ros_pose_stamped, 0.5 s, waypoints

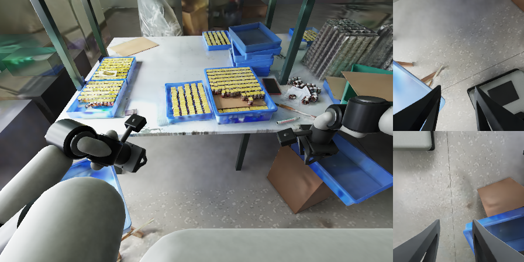R 428 -264 161, -1 0 -100, 100 0 -1, 35. L 413 244 175, 45 -21 -87, -43 -90 0, 37. Base. Camera 64 64 643, 71 1 -71, 0 -100 -1
right_pose: {position: {x: 0.4279, y: -0.2636, z: 0.1606}, orientation: {x: -0.708, y: -0.706, z: 0.004, w: 0.001}}
right_gripper: {position: 0.0345}
left_pose: {position: {x: 0.4131, y: 0.2444, z: 0.1751}, orientation: {x: 0.943, y: -0.212, z: 0.252, w: 0.055}}
left_gripper: {position: 0.0369}
base: {forward: 0.0000, left: 0.0000, turn_left: 0.000}

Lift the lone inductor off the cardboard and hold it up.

right_pose: {position: {x: 0.4279, y: -0.2636, z: 0.1606}, orientation: {x: -0.709, y: -0.705, z: 0.003, w: 0.001}}
right_gripper: {position: 0.0349}
left_pose: {position: {x: 0.4130, y: 0.2442, z: 0.1750}, orientation: {x: 0.943, y: -0.212, z: 0.252, w: 0.055}}
left_gripper: {position: 0.0375}
base: {forward: 0.0243, left: 0.0020, turn_left: 0.002}
